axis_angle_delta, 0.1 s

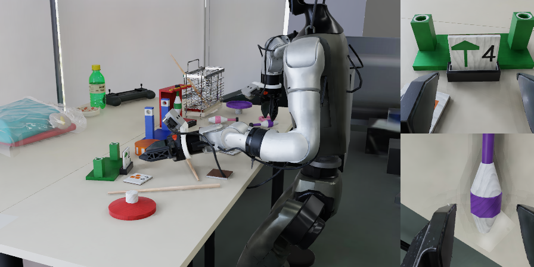R 161 -277 36, 1 0 -100, 65 -76 0, 44. L 339 220 47, 94 22 -25, 22 -97 -2, 57. Camera -159 1178 400, 34 -90 -27, -93 -35 0

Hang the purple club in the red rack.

right position: -0.1 0.0 -1.1; rotation: -0.92 -0.07 -0.39 0.4; gripper: 4.4
left position: 0.0 0.0 0.0; rotation: 0.83 0.37 0.41 0.1; gripper: 5.8
